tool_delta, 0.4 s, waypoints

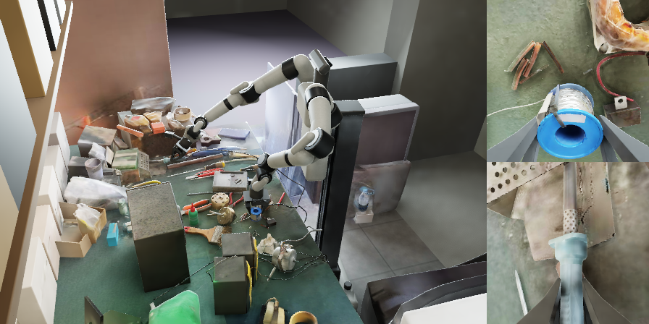R -350 1197 1774, -62 76 -20, 7 31 95, 17. L 52 1186 1365, 0 100 1, 99 0 15, 48. Camera 1244, 0 56 83, 100 0 0

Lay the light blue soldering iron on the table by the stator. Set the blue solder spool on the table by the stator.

R503502498500501499483 L499500498499500500457
